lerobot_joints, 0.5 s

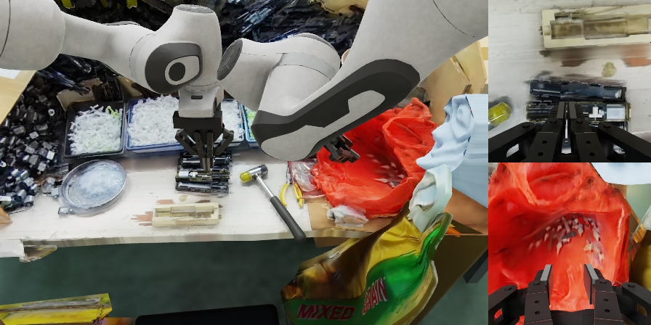R joints 58 20 -17 -118 -30 107 97, 437 -254 153, 7 -69 -72, -99 -10 0, 30. L joints -15 48 -31 -85 19 118 92, 507 30 74, -19 2 -98, 12 99 0, 2. Camera -124 -13 727, 69 -4 -72, -8 -100 -2
{"right_j1.pos": 58.2, "right_j2.pos": 20.3, "right_j3.pos": -17.1, "right_j4.pos": -118.3, "right_j5.pos": -30.4, "right_j6.pos": 107.4, "right_j7.pos": 97.1, "right_grip.pos": 35, "left_j1.pos": -15.5, "left_j2.pos": 48.0, "left_j3.pos": -31.2, "left_j4.pos": -85.2, "left_j5.pos": 19.3, "left_j6.pos": 117.8, "left_j7.pos": 92.0, "left_grip.pos": 3}

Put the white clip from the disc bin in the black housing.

{"right_j1.pos": 58.2, "right_j2.pos": 20.3, "right_j3.pos": -17.1, "right_j4.pos": -118.3, "right_j5.pos": -30.4, "right_j6.pos": 107.4, "right_j7.pos": 97.1, "right_grip.pos": 35, "left_j1.pos": -15.4, "left_j2.pos": 47.8, "left_j3.pos": -30.7, "left_j4.pos": -87.8, "left_j5.pos": 19.7, "left_j6.pos": 120.3, "left_j7.pos": 90.8, "left_grip.pos": 2}
